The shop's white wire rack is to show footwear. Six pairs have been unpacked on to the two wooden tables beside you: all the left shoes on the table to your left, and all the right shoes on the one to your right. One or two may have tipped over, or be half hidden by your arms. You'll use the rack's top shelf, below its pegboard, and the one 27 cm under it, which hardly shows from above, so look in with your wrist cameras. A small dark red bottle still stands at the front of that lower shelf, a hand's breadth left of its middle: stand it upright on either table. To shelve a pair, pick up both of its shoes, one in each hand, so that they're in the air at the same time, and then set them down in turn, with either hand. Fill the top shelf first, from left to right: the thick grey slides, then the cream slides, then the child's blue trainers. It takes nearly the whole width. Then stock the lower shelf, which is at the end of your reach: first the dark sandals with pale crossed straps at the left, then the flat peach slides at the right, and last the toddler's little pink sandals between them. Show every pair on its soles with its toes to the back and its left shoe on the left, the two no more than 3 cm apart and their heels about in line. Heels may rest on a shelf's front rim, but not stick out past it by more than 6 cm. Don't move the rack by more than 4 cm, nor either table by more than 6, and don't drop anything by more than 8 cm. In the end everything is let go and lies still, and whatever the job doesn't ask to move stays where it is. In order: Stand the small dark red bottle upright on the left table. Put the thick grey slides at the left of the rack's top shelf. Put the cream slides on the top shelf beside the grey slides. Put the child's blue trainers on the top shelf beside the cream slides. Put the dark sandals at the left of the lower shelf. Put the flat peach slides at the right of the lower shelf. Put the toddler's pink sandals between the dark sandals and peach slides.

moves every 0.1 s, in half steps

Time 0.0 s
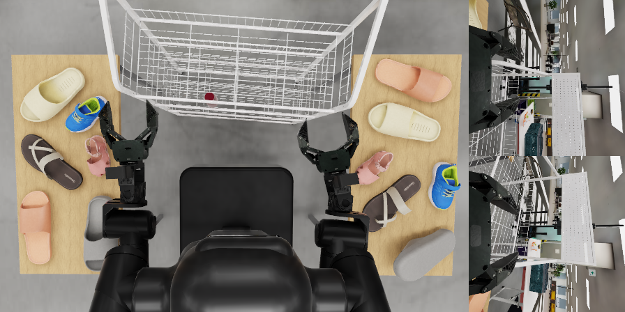C594 R558722268484509598599497516095e560704118 L430713276496500600600501504095e432708126

R517510487497504503500 L508522501496500501500
R532522475496508507500 L518544502492502499500
R545530467492514510500e528470474 L525560500488504498500e457496509
R548536464487516513500e536466470 L525564500485504499500e441494512
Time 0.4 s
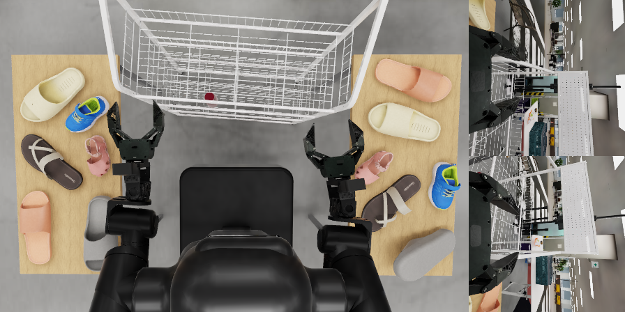C594 R566726263491512599600505509095e562700115 L434722276498506600600501502095e428708127

R545536461485516512500 L528566499485506501500
R547532461487520514500 L528566499485504499500
R549532462486522516500e517466476 L526564498485504499494e464500517
R549532462484524516500e533466477 L526564498485504501494e457500521
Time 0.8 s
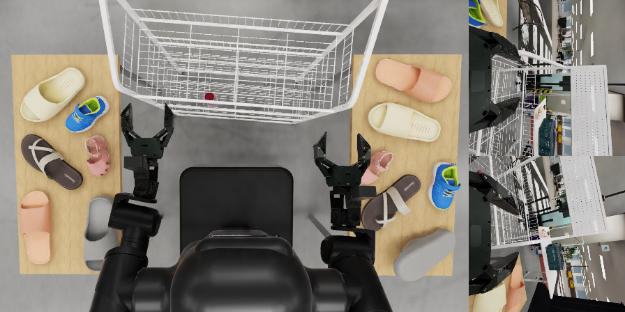C594 R575733256503520598599515494095e563694110 L439733276500515599600500500094e422708129

R544530464480522514500 L528564497487506502493
R544528464480524516500 L529564495485504499495
R546522463480526514500e515474486 L527566496485504501495
R546526463480526514500e534476488 L527562496487504502500e484508522
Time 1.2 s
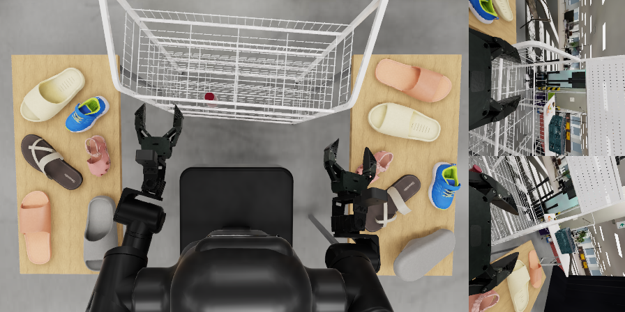C594 R586740247519538591592525470095e565689107 L445748275504527596600501496086e420710133

R539524467478522514500 L527564496487504500495e481508523
R537524466476524513500 L527564495485506501500
R538516469478526509500e525494500 L527566495485504501500
R538516471478524509500e543496504 L527562495487504502500
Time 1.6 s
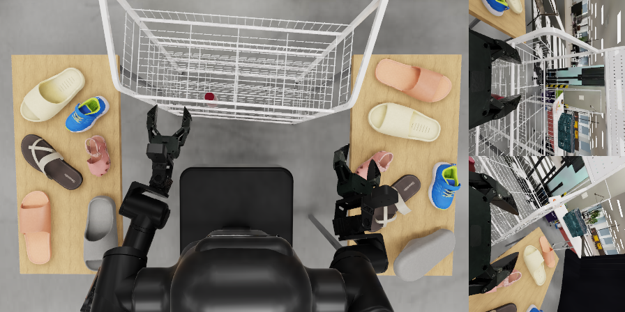C594 R594746240531555578581527449095e569688107 L451761274507536593600501492082e419712137

R531514471478522509500 L528564493485504501500
R534512469476524509500 L527562495485504501500
R531508471476524509500e547512518 L527562495485504499500e497512528
R533506471477522507500e564506522 L529562495485506499500e494512530
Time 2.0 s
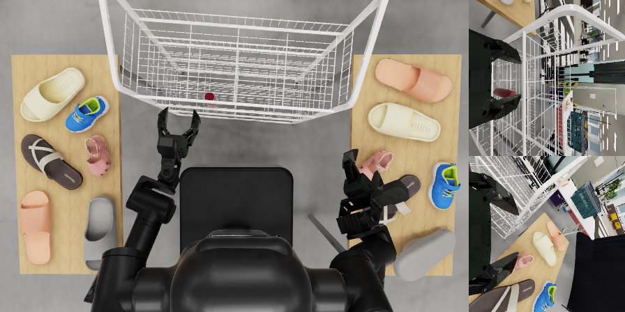C594 R601750232538571559568521430095e576690110 L457774273509546588599500489082e420715141

R529508472477520507500 L527564496486506504500
R527508469475522506500 L528562497484506503500
R527504471475522506500e553520537 L530562498485506501500
R526502473475520506500e560514540 L531560502487506502500
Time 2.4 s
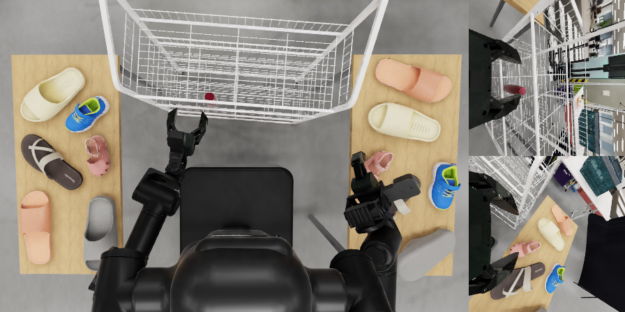C594 R605752225541582540556511418095e585694115 L461785273512554583599500485082e422717146

R518502485485512501500 L519538500491504501500e497508528
R512498496492506499500 L516532503491504501500e492506529
R506502489490506503500 L516538503490506503500
R509500492493506502500 L520536503491504501500
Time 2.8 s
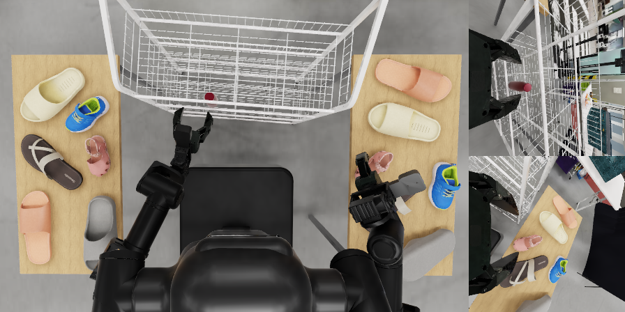C594 R608752221542587527549503413095e590696120 L466794273514561578598501482082e422720153

R508500496e521494507 L513522500
R505500498498502499500e523490506 L510518501496502501500
R502502494496502501500 L510520501495504502500e493504521
R500502494 L512518502496504501500e490502522
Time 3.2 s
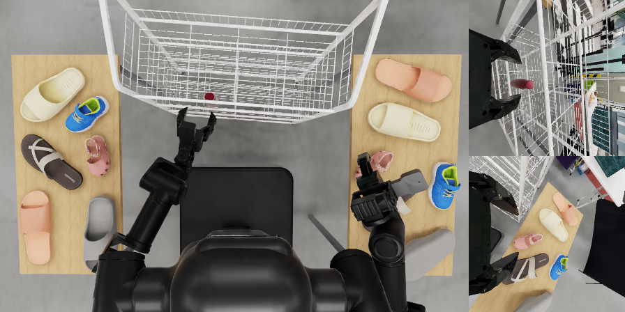C594 R608752221542587525548502412095e593695121 L469798274515564576598500480082e423721156

R503500499497502501500 L506516500496502501500
Re519492506 L504514499
R504500499e523488506 L506514502496502501500
R500502494496500501500 L508514501
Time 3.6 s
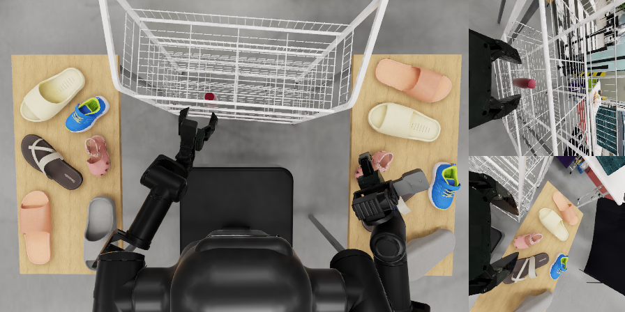C594 R609752220542588523547501412095e595694122 L470801274516566574598500479082e422721158

R499502496 L508510503497502501500
L507508498e494500513
Le492500510
hold
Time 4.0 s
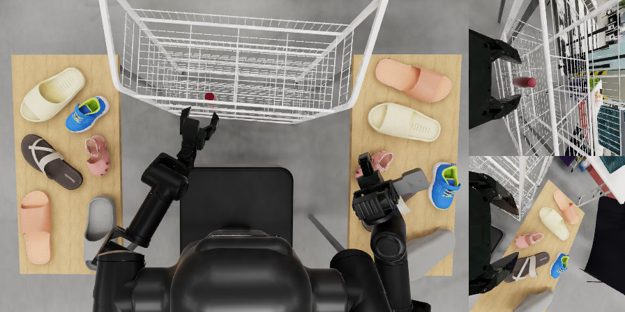C594 R609752220542588522547500412095e596694122 L471802274516567573598500478082e422721160

hold
hold
hold
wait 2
R508512482498494493500 L514508507
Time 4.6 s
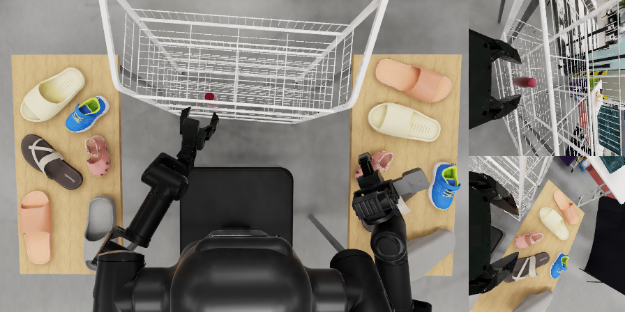C594 R609752220542588522547500412095e596694122 L471802274516567573597500478082e422721160

R517526463496488486500 L531516515
R517532444491486484500 L532528530
R519532439489486483500 L518538540
R519530437485488482500 L509540543
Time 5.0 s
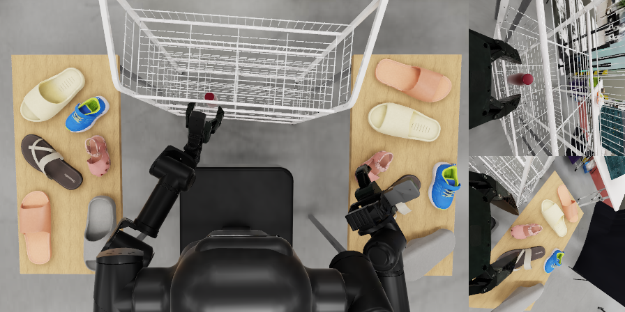C594 R614757210552582523555488418095e593685114 L475808281516566573597500478082e428724168

R519528432482490483500 L510540537e515506556
R516524436482488485500 L507532528e507502549
R519524432480490485500 L503524522
R518522434479490482500 L502514511498500499460
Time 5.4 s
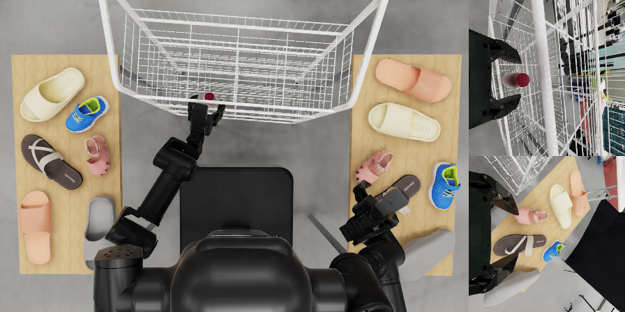C594 R619762197561578516559470425095e592678110 L476814286516567573598501478078e430725176

R518520436476490483500 L506504502498500499460
R518518436475490485500e487490489 L504500499500500500460
R520516435476492483500e479494487 L504498499501500498460e485496512
R517516432475494485500 L504500499501500498460e483496513
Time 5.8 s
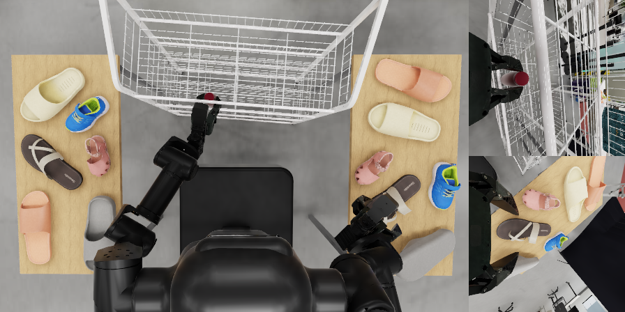C594 R623765186569572509559453434095e591676108 L477814286516567573598500478041e429724177

R518516434475494487500 L500500500499500502460
R520514435473492487500 L501500498500498500460
R520512435471492486500e475508492 L503500499501500498460
R520512435469494485500e465516490
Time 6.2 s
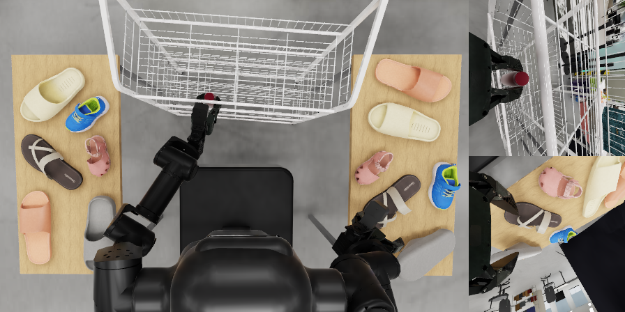C594 R627768170577564498555432451095e589675107 L477814286516567573598500478041e428724178

R519510437470498488500
R521510439470496488500 L498476499e473494505
R520510441468496487500e473524499 L498456499e461490502
R512508464480498491500e461526495 L504460506
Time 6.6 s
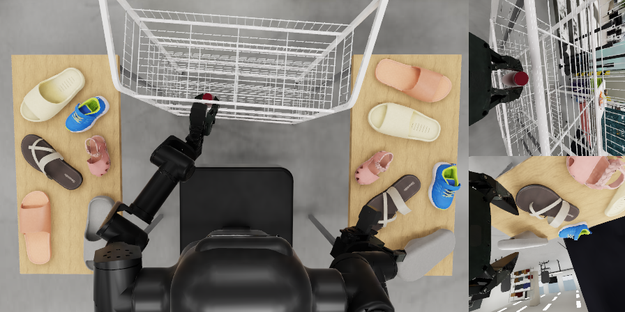C594 R631769158582555487549419469095e585679107 L476810286516567572598500478041e424723178

R510506472486502493500 L511478506
R515504469482500492500 L503496499
R511506468480500491500e469528504
R505504479487500495500e462526500
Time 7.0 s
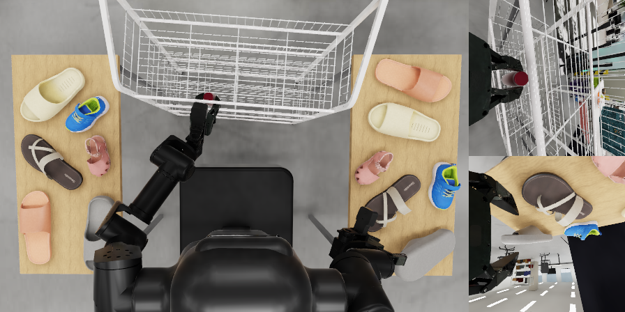C594 R634770152586548481544413480095e581683107 L477809286516567573598500478041e424723178

R503504484491502497500 L501496503
R507500486489502494500 L501496503
R505502485489502494500 L501496503
R503504486491502497500e467520504
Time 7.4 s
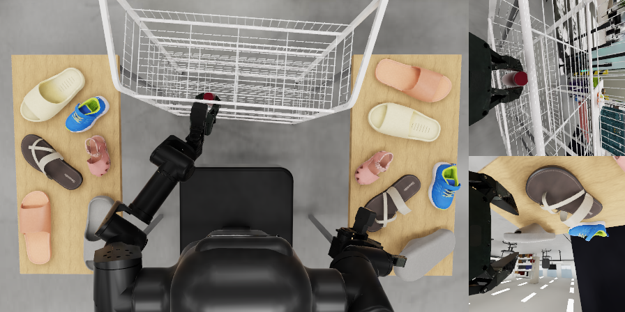C594 R635770149587543477541410487095e578687108 L477808286516567573598500478041e423723178

R503504486491500497500e461520502
R501502485492502497500
R502500488492502497500 Le492498510
R502500494 Le492498510
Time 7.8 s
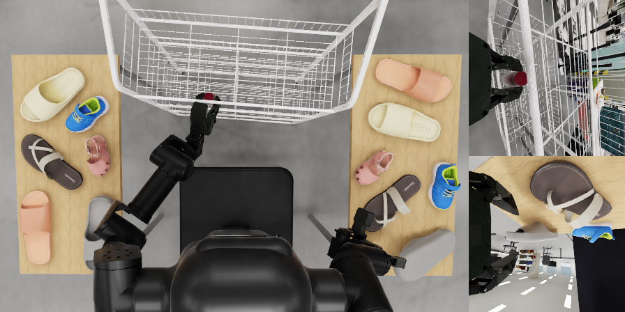C594 R636770146588540474539408492095e573690108 L477808286517566573598500478041e423723179

hold
hold
L501504498
hold
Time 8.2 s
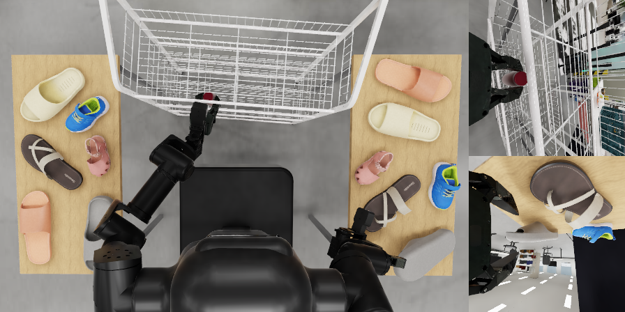C594 R636770146588540474539408492095e573690109 L477808286516567573598500478041e422723179

hold
hold
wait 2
R519508494 L498498476
R538516488 L495496454
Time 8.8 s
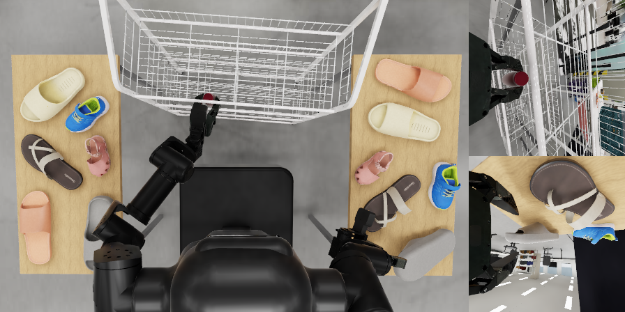C594 R636772146587541473540409491095e574690109 L477808285516566573598500478041e422722178

R551518486 L497496435
R552520484e515500505 L497492434
R547516486e511502506 L495490433498498499490
R536514489 L495490433
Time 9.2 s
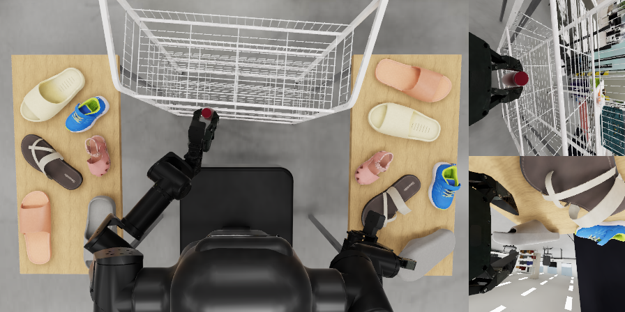C594 R647776142588540473539408492095e578690110 L475807270515567573598500479041e416720167

R530510493 L481480445494490494490
R525508494 L464470456491480490490
R515504499501498498460 L453462471494478492490
R508500503501498498460 L455462472494480492490
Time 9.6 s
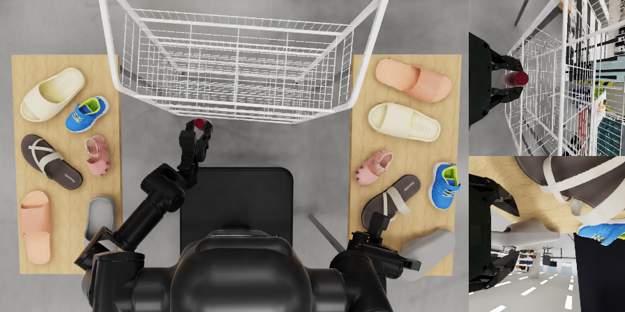C594 R651777141588539473539408492091e580690111 L469802262511570571599494491041e412717159

R501500503500500500460 L450462472494482494490
R501500503500500500460 L451460475496482494490e483478456
R501500503500500500460 L451460475496482494490e486478455
R502498501500498500460 L455462472494482494490
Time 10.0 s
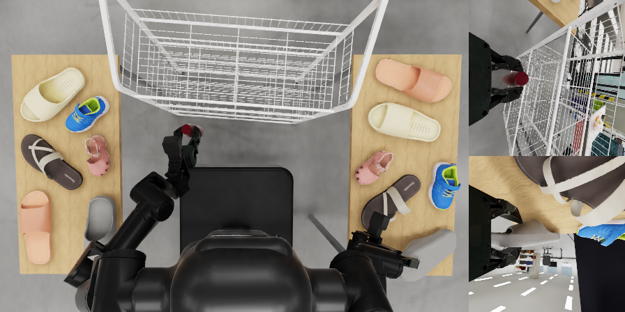C594 R651778141588540473539408492057e580690111 L458795256504573568599489505041e407713151

R502498501500498500460 L451460475495482496490
R502500501500500500460 L451460475495484496490
R501500503 L453460476493484496490
L451460475494484498490
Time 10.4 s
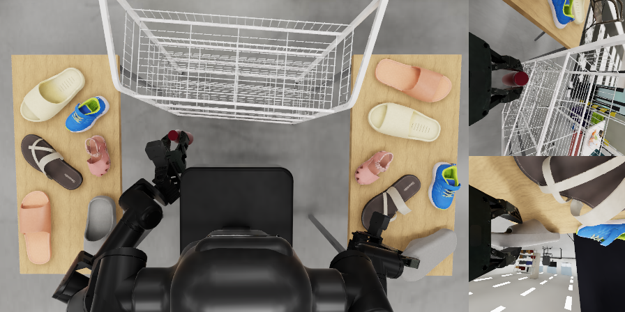C594 R651778141588540474539408492057e581689111 L447786250497577564597487521041e402706144

R500486500 L453458476494484498490
R500474500 L452460473492484497490
R500462500 L453456476494484498490
R499460497 L454458474494484500490
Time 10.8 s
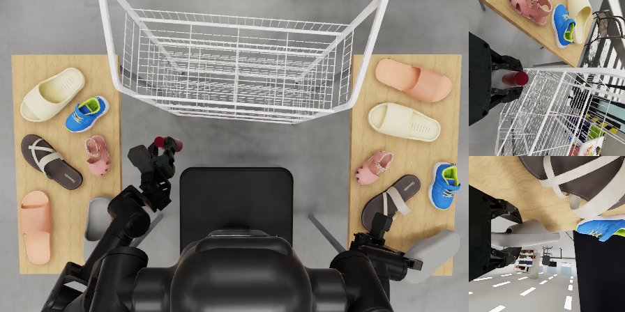C594 R651773142588540474539408492057e580687109 L438779245491580560594487532041e399701139

R501474498 L454458474494484500490
R501490498 L453458476494484500490
L453458476494484500490
L453456476494484500490e497472472
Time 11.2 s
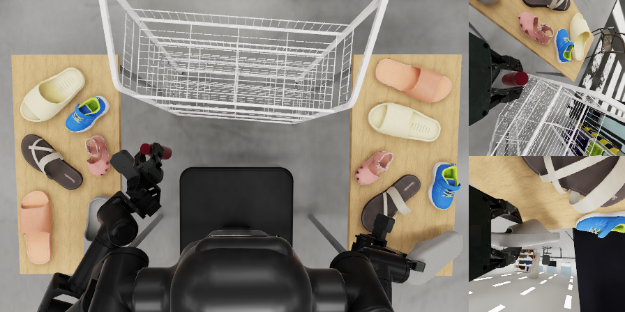C594 R651770142588540474539408492057e580686108 L427770239484584552588489546041e396694134

L454456474494484500490e499472472
L457456472494484500490
L457456472495486502490
L456456474495486502490
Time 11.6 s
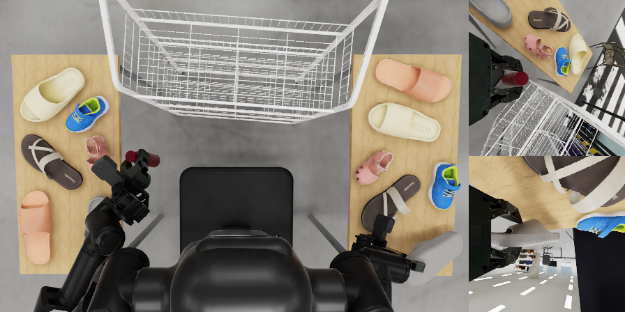C594 R651770141588540474539408492057e580686108 L418762233478586546582492556041e395688129

L457456472493484502490
L457456472494484504490
L475474485497492503490
L480476485497494501490
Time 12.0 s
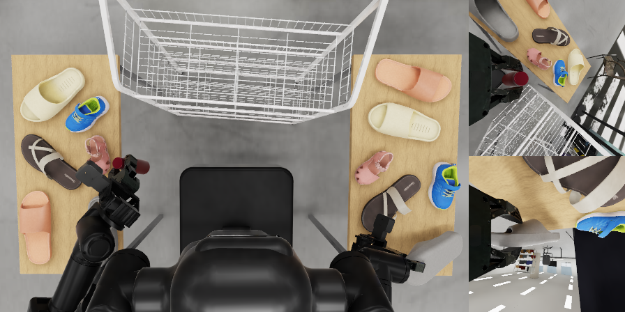C594 R651770141588540474539408492057e580686108 L411755228472587540577495564041e395683126

L475472481496492501490
L474472483497492503490
L486482491
L491486490497496501490
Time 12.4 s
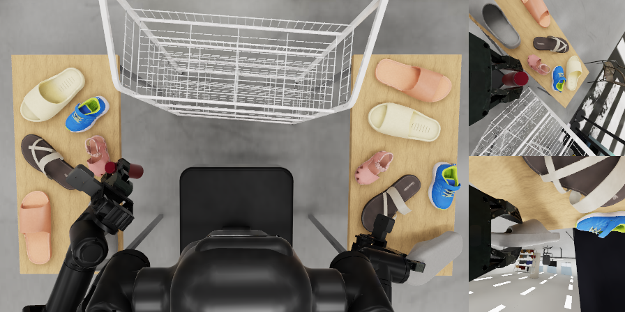C594 R651770141588540474539408492057e580686108 L407750225470588536574498567041e395680124

L489486488497494501490
L488484492
L492488491497498501490
L492488493497498501490
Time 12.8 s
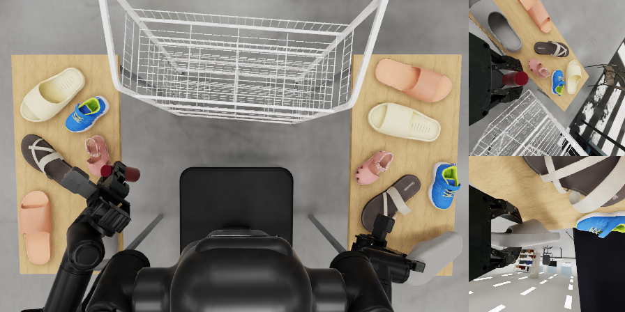C594 R651770141588540474539408492057e580686108 L405748223468588534571499570041e395678123

L494488494499498502490
L492488493
L494490494499498502490e489482501
L497494497e488486504
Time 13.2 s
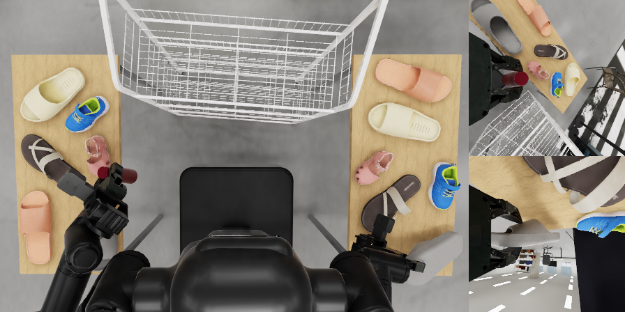C594 R651770141588540474539408492057e580686108 L403746222466588533570500571041e394676122

hold
hold
hold
R505480498509502505490 L496500524506504502490
R511458493515506512490 L494500549511508504490
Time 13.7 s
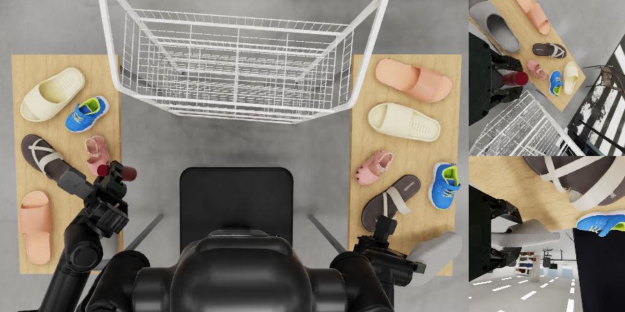C594 R651769141587543474541410489057e580684107 L403746224466587535571500570041e393676123

R522438491520510515490 L490502560513510505490
R525434489525510519490 L487502563514512503490
R529432489524512521490e515400474 L484500564514512503490
R527434488522512522490e518402483 L482498566513512505490
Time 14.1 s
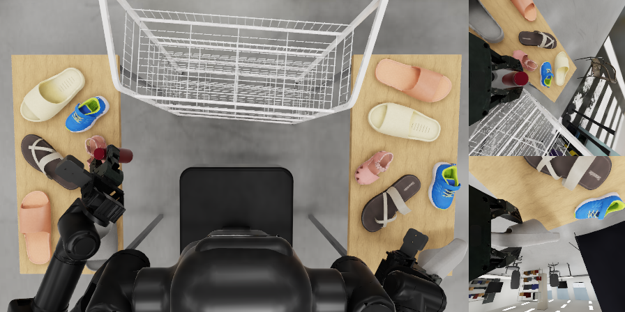C594 R653759138575561475554422470057e580667101 L401745237468582547577494564041e390679129

R532438492520512522490 L484498566513512505490
R527444488519514524490 L484498566513512505490
R527448488518516523490 L484496564513512505490
R527452484518518523490e520428505 L484496564511512504490
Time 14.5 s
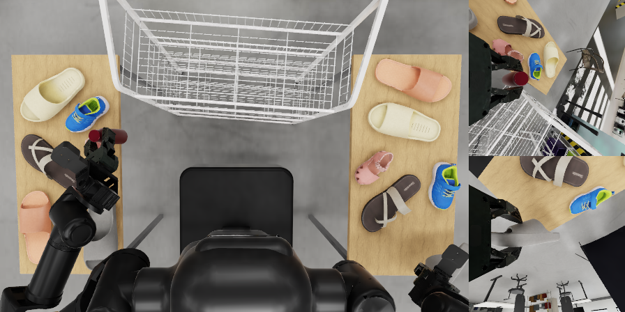C594 R657748137556580480565442450057e583652099 L398744252471575559583490554041e385681137

R524458487518518521490e522430510 L484496564511512504490
R525460483516518520490 L482496566511512506490
R519468488518520523490 L482496566509512505490
R518472489518522523490 L482494566509512503490
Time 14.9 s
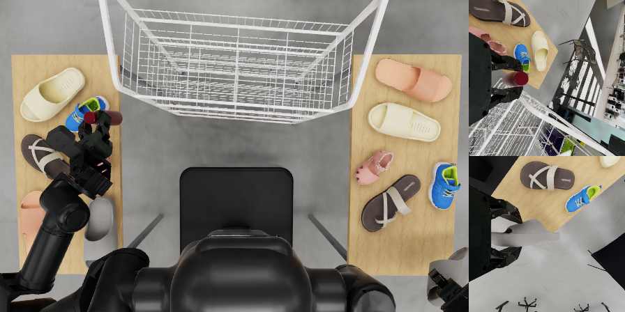C594 R659742135537592486566463434057e587641101 L395743266475570567589489545041e381681145

R514478490518524521490 L482496566509512503490
R510482489519526519490 L480498565509512503490
R505488491519526519490 L477500566509512505490
R502492494519526517490e514486509 L476504564507510504490
